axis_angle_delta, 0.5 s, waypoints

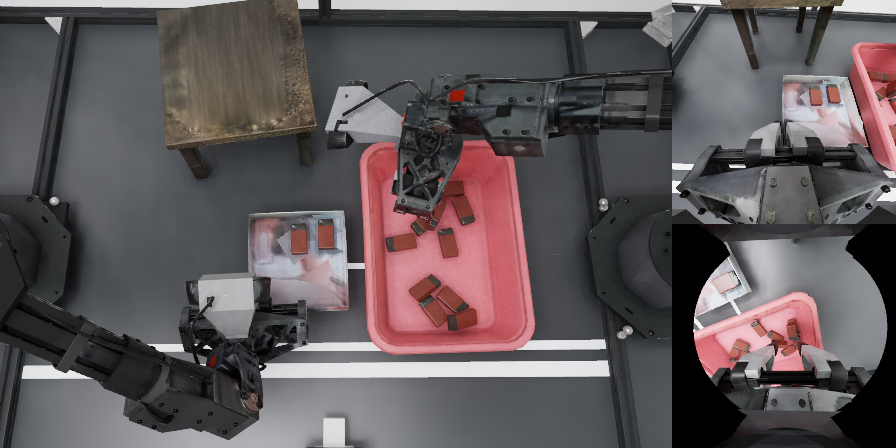R 105 -116 94, 4 -3 -100, 96 -28 5, 35. L -31 110 54, 75 4 -66, 5 -100 0, 2. Camera -172 0 795, 29 -1 -96, 0 -100 1

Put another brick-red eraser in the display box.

right position: 0.6 -1.5 -1.0; rotation: 0.07 -0.07 0.99 8.4; gripper: 3.5
left position: 0.0 0.0 0.0; rotation: 0.82 -0.43 0.37 0.1; gripper: 0.0
